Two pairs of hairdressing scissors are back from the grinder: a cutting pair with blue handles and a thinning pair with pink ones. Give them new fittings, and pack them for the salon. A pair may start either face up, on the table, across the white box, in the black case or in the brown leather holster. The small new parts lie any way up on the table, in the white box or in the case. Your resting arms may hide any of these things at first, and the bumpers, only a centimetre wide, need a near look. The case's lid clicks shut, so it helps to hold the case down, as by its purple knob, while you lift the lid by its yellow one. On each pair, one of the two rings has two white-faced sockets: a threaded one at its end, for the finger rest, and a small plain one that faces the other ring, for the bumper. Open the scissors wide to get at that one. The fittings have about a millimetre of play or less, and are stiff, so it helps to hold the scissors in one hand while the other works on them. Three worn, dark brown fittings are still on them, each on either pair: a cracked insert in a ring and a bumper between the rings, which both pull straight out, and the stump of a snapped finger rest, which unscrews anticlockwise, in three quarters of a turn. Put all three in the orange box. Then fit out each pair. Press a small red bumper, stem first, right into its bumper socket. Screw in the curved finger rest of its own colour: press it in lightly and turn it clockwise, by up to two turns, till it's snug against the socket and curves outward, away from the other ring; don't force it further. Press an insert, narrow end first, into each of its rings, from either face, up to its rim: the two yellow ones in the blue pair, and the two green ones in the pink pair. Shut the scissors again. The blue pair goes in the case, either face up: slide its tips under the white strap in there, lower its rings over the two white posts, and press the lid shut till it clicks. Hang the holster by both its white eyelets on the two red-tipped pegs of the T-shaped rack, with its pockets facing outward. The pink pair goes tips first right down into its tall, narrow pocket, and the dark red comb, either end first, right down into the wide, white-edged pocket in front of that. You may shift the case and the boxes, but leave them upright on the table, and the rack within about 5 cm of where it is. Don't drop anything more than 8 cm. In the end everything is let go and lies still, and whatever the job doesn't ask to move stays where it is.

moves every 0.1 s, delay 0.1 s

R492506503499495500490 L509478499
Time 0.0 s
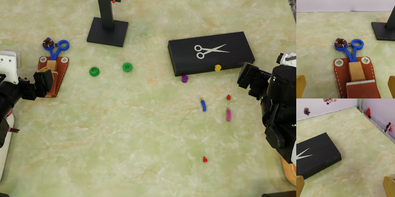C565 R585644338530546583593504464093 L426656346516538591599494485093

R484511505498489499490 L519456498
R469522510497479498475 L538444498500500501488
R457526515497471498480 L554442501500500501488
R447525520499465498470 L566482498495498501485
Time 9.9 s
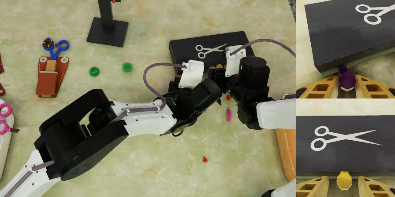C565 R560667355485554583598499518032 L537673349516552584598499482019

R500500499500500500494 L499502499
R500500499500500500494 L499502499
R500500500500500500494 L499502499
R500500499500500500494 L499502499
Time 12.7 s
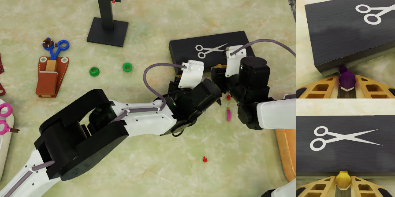C565 R561667355485554583598499518016 L537673349516551584598499482019

R497466513496499500500
R495457519497499500500 L498502501
R493450527498499501500 L498502501
R493445535500500501500 L498502501
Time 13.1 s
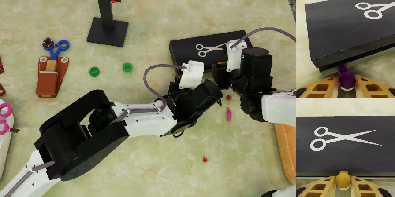C565 R560662356486563577598498520016 L537673349515551585599498483019

R492443543502501502500 L499502500
R493441548504502501500 L501501498
R493450550503502501500 L503501497
R495466547499503500500 L503501497
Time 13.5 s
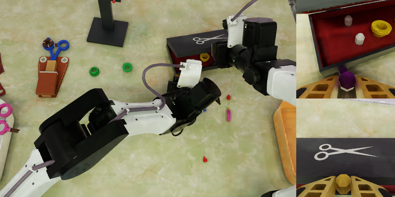C565 R557647368483562576597499523016 L536673350514551585599498485019

R496480545496504499500 L503501497
R497488545494504498500 L502501498
R497495545494504498500 L502501499
R498502544493504497500 L502501499
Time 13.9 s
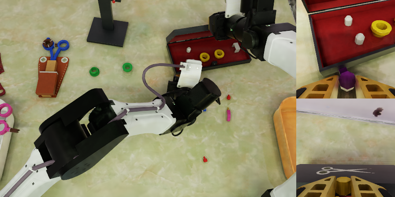C565 R554640382482563575597501523016 L536673350514551585599498485019

R499509539492504497500
R500513534492504497500
R502515527493504497500 L501501499
R504514517494504497500 L501500499
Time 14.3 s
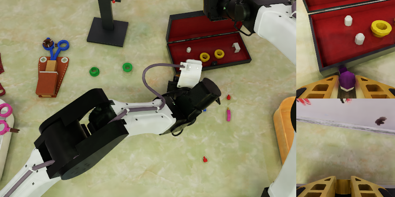C565 R551640393482566573597502523016 L536673350514551585599498485019

R505515514494504497500
R504516513494504497500
R504517515495504497500
R504517514495504497500
